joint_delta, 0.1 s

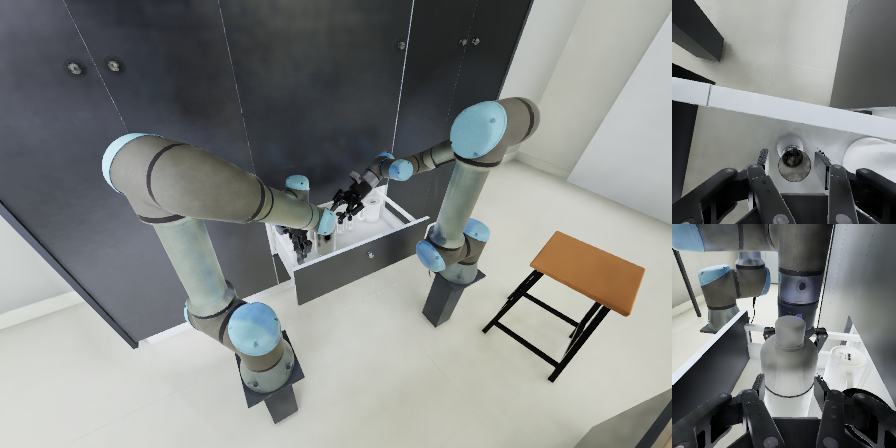R joints 89 -92 131 -111 -32 69, 343 -28 183, -15 85 -50, 98 18 0, 57. L joints 34 -88 130 -128 -89 25, 332 142 63, -1 7 -100, 98 17 0, 53. Camera -400 377 821, 68 -37 -63, -48 -88 0

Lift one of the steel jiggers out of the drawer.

R500500500500500500501 L501505503492500501460
